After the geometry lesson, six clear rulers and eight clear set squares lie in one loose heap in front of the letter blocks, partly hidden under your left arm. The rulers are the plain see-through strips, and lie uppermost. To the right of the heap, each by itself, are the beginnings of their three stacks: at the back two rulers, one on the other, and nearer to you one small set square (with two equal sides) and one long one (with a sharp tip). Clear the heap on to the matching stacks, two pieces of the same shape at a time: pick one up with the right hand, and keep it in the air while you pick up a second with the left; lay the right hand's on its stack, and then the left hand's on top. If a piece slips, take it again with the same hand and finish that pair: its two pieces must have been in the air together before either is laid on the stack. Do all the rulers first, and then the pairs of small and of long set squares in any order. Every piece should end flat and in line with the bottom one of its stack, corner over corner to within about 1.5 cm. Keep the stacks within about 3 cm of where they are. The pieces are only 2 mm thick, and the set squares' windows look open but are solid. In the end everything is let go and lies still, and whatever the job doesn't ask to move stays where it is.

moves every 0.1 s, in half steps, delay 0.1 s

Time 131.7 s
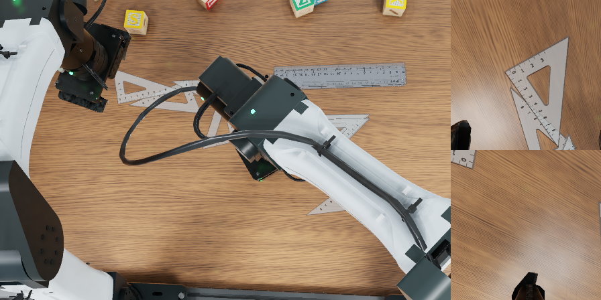C580 R500697276504600499582497557000 L434695306501600500533500594075

R606498454502384500500
R605500457502384500500
R603502457502384500500
R585502461502394500500
R570502465502404500500
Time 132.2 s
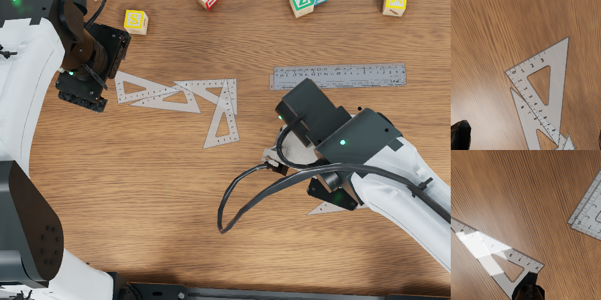C580 R522697268504600501529498596000 L434695306501600500533500594075

R549504474502424500500
R538504477502440500500
R523502482500462500500
R513502487500478502500
R507502488500488502500
